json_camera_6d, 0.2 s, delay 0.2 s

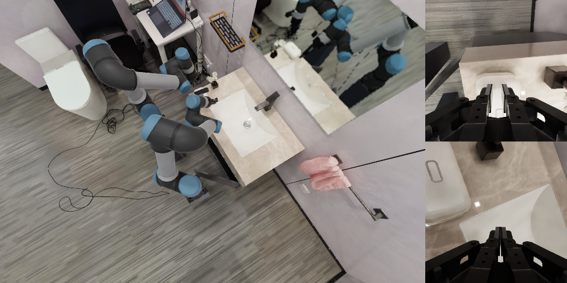R 9 -269 1351, 43 -16 89, 87 -21 -45, 1. L -123 -408 1400, 19 37 91, 87 -48 1, 14. Camera 1848, 0 -30 -96
{"right": {"position": [0.009, -0.269, 1.351], "rotation": [-0.255, -0.966, -0.049, 0.867, -0.206, -0.453], "gripper": 0.001}, "left": {"position": [-0.123, -0.408, 1.400], "rotation": [-0.445, -0.793, 0.416, 0.875, -0.485, 0.010], "gripper": 0.014}}

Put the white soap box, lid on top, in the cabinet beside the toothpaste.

{"right": {"position": [0.202, -0.222, 1.221], "rotation": [0.225, -0.973, -0.052, 0.918, 0.229, -0.324], "gripper": 0.000}, "left": {"position": [-0.073, -0.321, 1.364], "rotation": [-0.447, -0.893, -0.041, 0.890, -0.449, 0.080], "gripper": 0.065}}
